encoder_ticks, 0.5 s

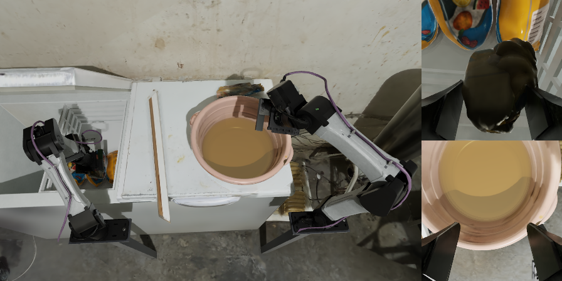R joints 39 83 88 -63 17 42, 274 -210 607, 57 9 -82, -8 -98 -16, 87. L joints 26 143 62 4 5 20, 323 552 173, 25 2 -97, 10 -100 0, 72. Camera -172 21 1338, 48 -3 -88, -4 -100 1
2494,2998,3048,1326,2241,2528,87,2341,3669,2757,2092,2108,2270,72

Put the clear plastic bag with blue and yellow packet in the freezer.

2494,2999,3048,1326,2241,2527,87,2338,3670,2775,2055,2106,2267,33
